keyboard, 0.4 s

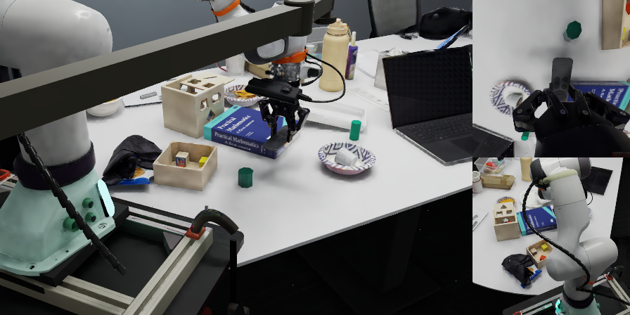R 123 576 1102, -1 100 2, -84 -2 54, 45. Camera 666, 0 50 86, 100 0 0

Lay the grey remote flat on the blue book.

> a11 w84 q2 x41
